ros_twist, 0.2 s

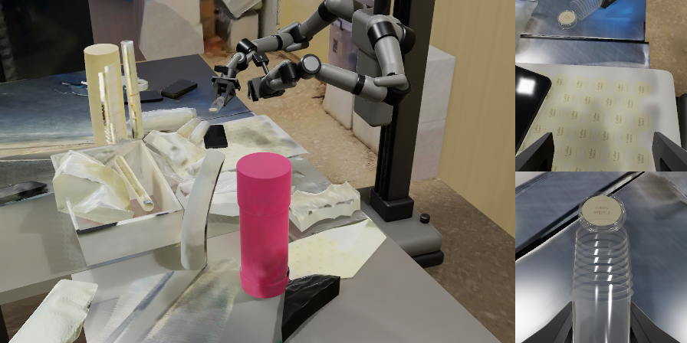R 604 -111 16, 46 66 -59, 82 -58 -1, 31. L 551 172 156, 13 -78 -62, -98 -18 1, 60. Base. Camera 1163 2014 972, -27 -82 -50, -95 31 0

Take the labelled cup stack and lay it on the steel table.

right_twist: {linear: {x: -0.002, y: 0.001, z: -0.004}, angular: {x: 0.00, y: 0.01, z: -0.01}}
right_gripper: {position: 0.000}
left_twist: {linear: {x: 0.006, y: 0.003, z: 0.009}, angular: {x: 0.00, y: -0.03, z: 0.01}}
left_gripper: {position: 0.061}
cmd_vel: {linear: {x: 0.000, y: 0.000}, angular: {z: 0.00}}
